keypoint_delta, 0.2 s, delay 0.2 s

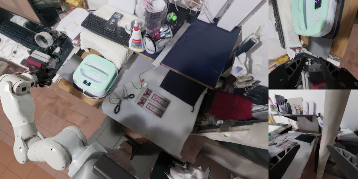R 390 704 -174, 19 25 95, 98 0 -20, 82. L -515 779 361, 20 78 59, -38 62 -69, 40. Camera 966, 0 95 30, 100 0 0

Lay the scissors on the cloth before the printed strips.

L506486497499503496504498502
